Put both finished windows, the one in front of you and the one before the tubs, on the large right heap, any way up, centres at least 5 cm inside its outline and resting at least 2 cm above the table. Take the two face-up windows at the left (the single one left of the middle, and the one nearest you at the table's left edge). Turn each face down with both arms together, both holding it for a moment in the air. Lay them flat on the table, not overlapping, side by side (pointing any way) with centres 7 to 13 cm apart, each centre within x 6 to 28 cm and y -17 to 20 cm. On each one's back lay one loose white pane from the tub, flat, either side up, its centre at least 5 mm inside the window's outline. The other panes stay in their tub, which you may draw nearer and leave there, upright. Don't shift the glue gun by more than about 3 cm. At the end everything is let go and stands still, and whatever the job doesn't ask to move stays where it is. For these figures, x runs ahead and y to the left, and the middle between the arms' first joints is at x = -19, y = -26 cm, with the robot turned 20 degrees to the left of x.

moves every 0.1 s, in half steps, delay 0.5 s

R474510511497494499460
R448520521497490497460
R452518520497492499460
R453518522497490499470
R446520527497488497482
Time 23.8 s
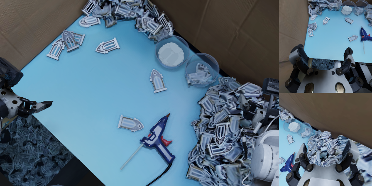C572 R587709317517559579598501478121e563698194 L431703322548560564580499440120e396690205

R434524529495486498493
R456516518497492499500
R456514520497492497500
R445520525497490497500
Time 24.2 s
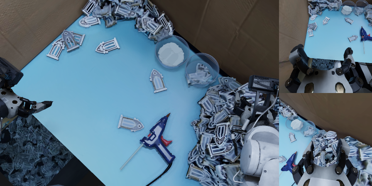C572 R579712321514560579599499483073e561698196 L431703322548560564580499440120e396690205

R432524528497486497500
R456516518497490499500
R456516520497492499500
R445520525497490497500
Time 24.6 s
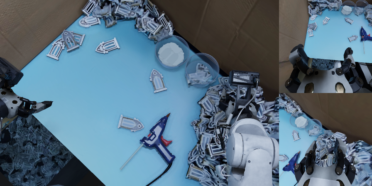C572 R569717325509562578600497491060e559698200 L431703322548560564580499440120e396690205

R432524528495486498500
R456514520497492497500
R458514519498492496500
R445520525497488497500
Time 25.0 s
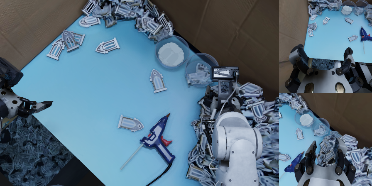C572 R559721330505564577600495498060e556698204 L431703322548560564580499440120e396690205

R432526528495486498500
R456514520497492499500
R456514518497492499500
R447520524497490497500
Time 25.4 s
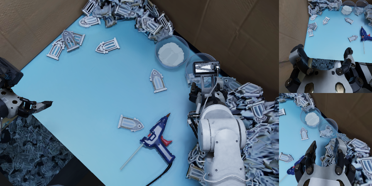C572 R548725334501566575600493505060e553697209 L431703322548560564580499440120e396690205

R432524528496486495500
R456514520497490497500
R460518519497492499500
R451530522497492499500
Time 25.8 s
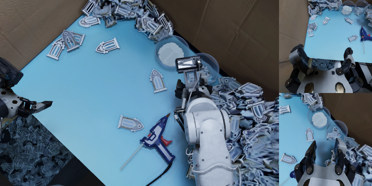C572 R538729338496568573599492512060e550696214 L431703322548560564580499440120e396690205

R442536522497490497500
R461524516497492497500
R476524510
R482528509500496500500
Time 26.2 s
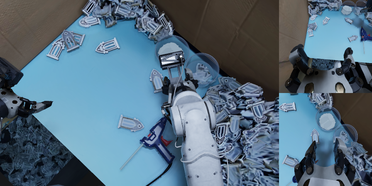C572 R529733342493570571598490519060e547694219 L431703322548560564580499440120e396690205

R481532506
R485526506
R487518505
R491514504499498498500
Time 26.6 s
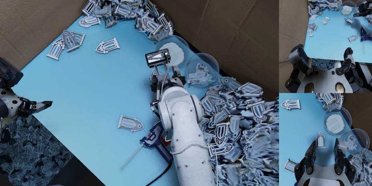C572 R520739346490571570596489525060e543692223 L431703322548560564580499440120e396690205

R493512503
R491512504
R491512504
R491512504
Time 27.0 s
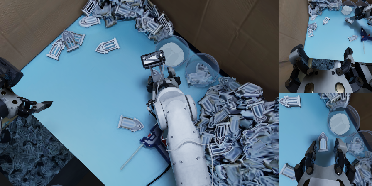C572 R517745347489571569596490526060e541691225 L431703322548560564580499440120e396690205

R494506502
hold
hold
hold
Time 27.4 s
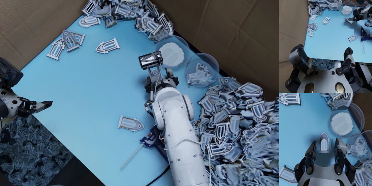C572 R515747347488572569596489527060e540690226 L431703322548560564580499440120e396690205

hold
R500504500
R503508497
R504512494500498500500
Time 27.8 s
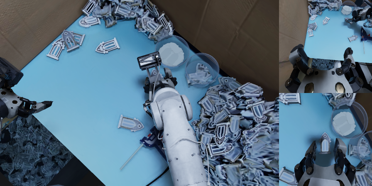C572 R515748348489572569596489527060e539690227 L431703322548560564580499440120e396690205

R503516492
R503516492
R501518493
R502518495
R502518495
R499514498
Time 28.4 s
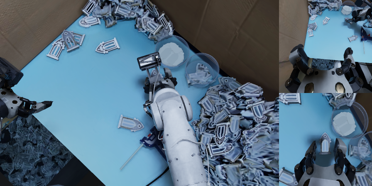C572 R515749348488571569595489528060e539690227 L431703322548560564580499440120e396690205

R497512499
R497508499
R499508498
R499508498
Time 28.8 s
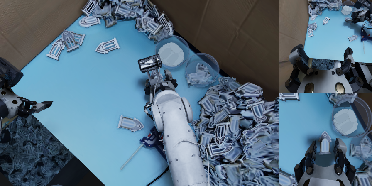C572 R515752347488571569595489528060e539690227 L431703322548560564580499440120e396690205

R500500500
hold
hold
hold
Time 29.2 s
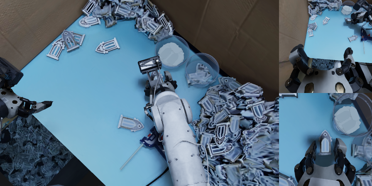C572 R515754347488571569595489528060e539690227 L431703322548560564580499440120e396690205

hold
R500500500500500500460 L500500500500500500460
R500500500503500501460 L500500500500500500460
R500502500501500502460 L500500500500500500460
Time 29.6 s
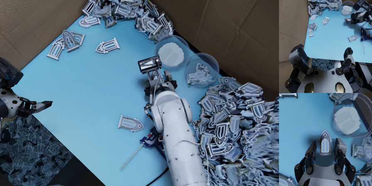C572 R515754347488571569595489528060e539690227 L431703322548560564580499440120e396690205

R502504499500500500460 L500500500500500500472
R502502499500502500460 L500500500500500500484
L500500500500500500494
hold
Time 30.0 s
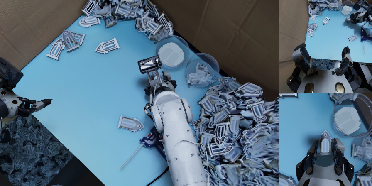C572 R515753347488571570595489528048e539690227 L431703322548560564580499440088e396690205

hold
hold
R502480499
R501458497
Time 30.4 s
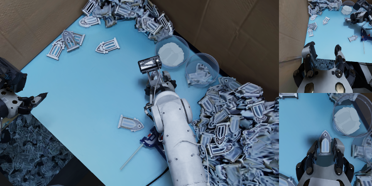C572 R515753347488571570596489528048e539690227 L431703322548560564580499440061e396690205

R523444493502510499490
R541444483504518500490
R545450479504518500490
R548456476502520499490
R553456476502524499490
R556456473504524500490
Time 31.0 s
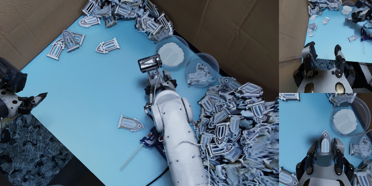C572 R517747346490571569596489525048e540691224 L431703322548560564580499440061e396690205

R534472484503514501490
R536474483502516499490 L511510515501504502500
R548464476502522499490 L524522531501508502500
R556456473504524498490 L531526539499510503500
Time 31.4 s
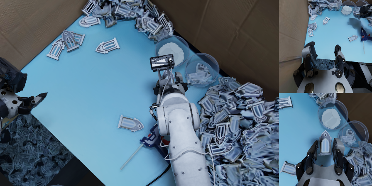C572 R526739342500571571599489512048e542695219 L431703322548560564580499440061e396690205

R534472484502514499490 L519516525499506503500
R533474484503514501490 L523518529502506504500
R547466476502520499490 L531530544502510504500
R554458473504524498490 L541534552500514504500
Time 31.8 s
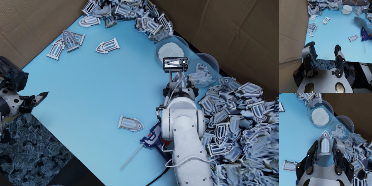C572 R536732336512570570599488495048e544697214 L433706325549560563579500438061e396691208

R534470484504516498490 L528524536500508504500
R536472483502514499490 L530522537501508502500
R550468475502520499490 L534532545502512504500
R560458473504524500490 L539536553500514506500
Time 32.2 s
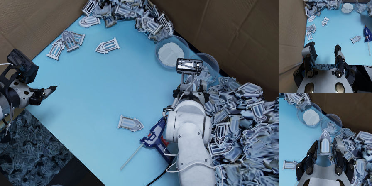C572 R545727332521569569598488482048e545698212 L438710331551561560575502434061e396693216

R538472482503514501490 L528524536499508503500
R540476481502514499490 L528520536501508502500
R553476472502518499490 L532530545502510504500
R562472468504520498490 L539534553500512506500
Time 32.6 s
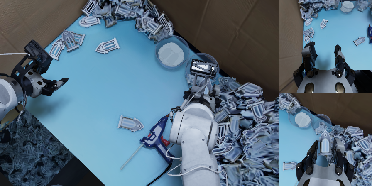C572 R552722328529569566595488471048e546698210 L444716339553562557571504430061e397694225

R544482480502512499490 L526524537500510504500e497490551
R541488479502510499490 L526522537501510502500e497486551
R553488472502514499490e497506486 L530532546500510504500
R566488466502516499490e496506484 L538536551500512506500
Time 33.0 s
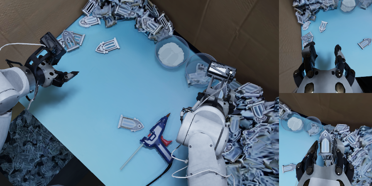C572 R563716322539568562590489457048e548699208 L451722348556564553565507424061e398694237

R543492478501510502490 L529522538500508504500
R543494478502508499490 L526524537500508504500
R555496471502510499490 L532532545500510504500e509472563
R562498466502512499490 L535534548500510504500e512466571
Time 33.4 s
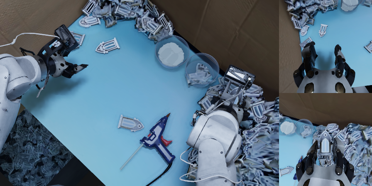C572 R574713317546567559585488448048e550699206 L457729357557565549559509420061e400692248

R545496477502508499490e494504490 L522524537500508504500
R534504484e487504490 L518524527499506503500
R528510484500504500490 L516528524
R528512484 L518528518501504502500
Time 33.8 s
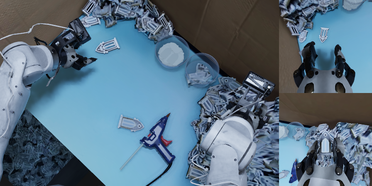C572 R584712311549567556580489442048e550700203 L464734365559567545553510416061e404689259

R523508488 L515522515
R520506490500502500490 L510516513
R515504494 L508514510e503482523
R513502495 L508512508498502501500e500484522
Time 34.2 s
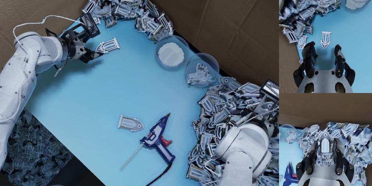C572 R592714307552567553578489438048e550701200 L468740372559568543549512414061e407685268

R513504495e488502496 L501512508
R511502495e485504500 L503508507
R507502497503502501490 L507508506
R509502496 L509510505501502502500
